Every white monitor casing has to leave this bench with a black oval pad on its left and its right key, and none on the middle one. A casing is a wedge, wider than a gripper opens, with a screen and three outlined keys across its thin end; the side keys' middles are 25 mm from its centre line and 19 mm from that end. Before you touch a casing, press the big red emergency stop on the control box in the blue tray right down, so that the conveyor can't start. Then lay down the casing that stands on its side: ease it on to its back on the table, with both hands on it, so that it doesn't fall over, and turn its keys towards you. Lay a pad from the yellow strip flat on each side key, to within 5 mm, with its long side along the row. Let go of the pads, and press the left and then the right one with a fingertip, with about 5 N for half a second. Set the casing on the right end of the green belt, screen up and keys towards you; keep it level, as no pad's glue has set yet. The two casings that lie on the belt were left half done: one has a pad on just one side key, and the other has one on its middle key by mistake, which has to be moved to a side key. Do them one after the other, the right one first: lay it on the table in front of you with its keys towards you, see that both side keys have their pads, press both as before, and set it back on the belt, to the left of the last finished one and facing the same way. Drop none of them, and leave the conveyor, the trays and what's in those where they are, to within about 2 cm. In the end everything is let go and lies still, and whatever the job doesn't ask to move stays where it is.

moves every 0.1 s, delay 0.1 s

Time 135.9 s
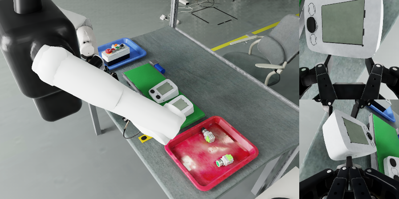C544 R483707448478560577569453556000e510628359 L461708465529596501545486588063e418639519

R490515504 L504515493
R490509504 L505509494498501498500
R490505504 L505505494498501498500
R491503504 L505503494498501497500
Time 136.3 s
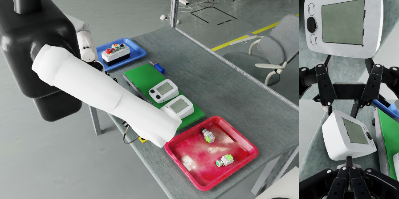C544 R483713448478560577569454556000e508633361 L460715465529596500544486589063e416643517

R491502503 L505502494499501497500
R491501503 L505501495
R493500502 L503500496e494505498
R494499501 L502499497e493505499
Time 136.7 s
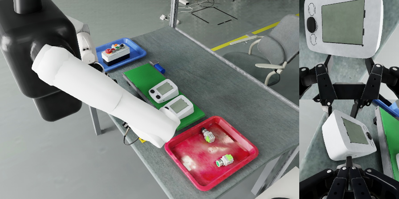C544 R483715447478560577569454556000e507634361 L461717465530595500544486588063e415644517

R495499501 L500499498
R497500500 L499499499
R500500498 L497499500
R502500497 L495499502
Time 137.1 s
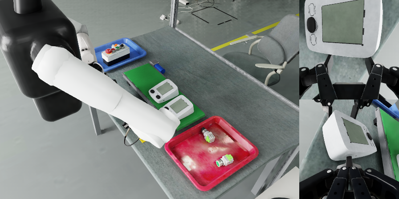C544 R483715447476558578569454556000e507634361 L460717465532595499545486588063e413645517

R504500497 L495500502
R504500497 L497501502
R503500498
R501500498
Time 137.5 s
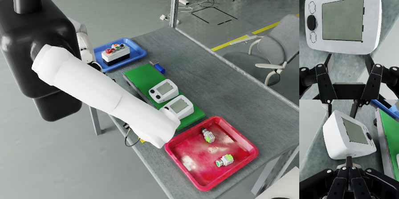C544 R483715447475558578569454556000e507634361 L459716465532595499545486588063e412645517

hold
hold
hold
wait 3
R502497496498505503500 L498493500501507499460
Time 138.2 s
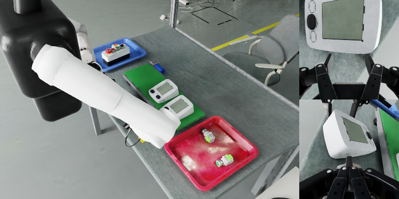C544 R483715447475558577569454556000e507633360 L459717465532595499545486588063e412644518

R503494492496510506500 L496487500502514499460
R504493489495512507500 L496483503503516498460
R504493489495513508500 L497482503503516497470
R502493491495514508500 L499483503503517497482
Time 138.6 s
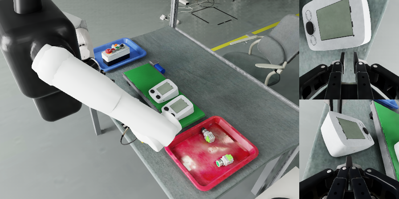C544 R484713443481561577580464548000e507632356 L457711464533594494561483577011e413640521

R500493492495513508500 L502483504504517497500
R496494494496513508500 L508485506504517497500
R496495496496513507500 L513488508503517497500
R492496497495513508500 L516492510503516497500
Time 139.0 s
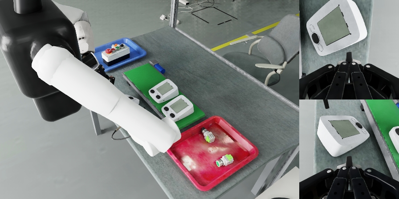C544 R484711440489565575591477534000e506631352 L457705464535593489579478558000e416633525

R491496499495513508500 L517495511504516497500
R489496500495513508500 L518496510504516497500
R488496502496513508500 L519497510504516496500e507487504
R485496504496512509500 L520498510504517496500e507488503
